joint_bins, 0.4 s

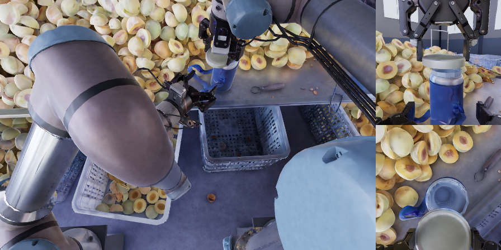R joints 95 -78 97 -109 -93 -132, 549 -134 202, 2 -3 -100, -67 -74 1, 78. L joints 34 -45 129 -254 -76 -182, 506 -96 138, 73 -66 -17, -67 -74 0, 87. Camera 75 -2 760, 40 -4 -92, -5 -100 3

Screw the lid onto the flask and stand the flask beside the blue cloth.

124 130 126 128 128 124 110 128 129 121 134 128 128 255
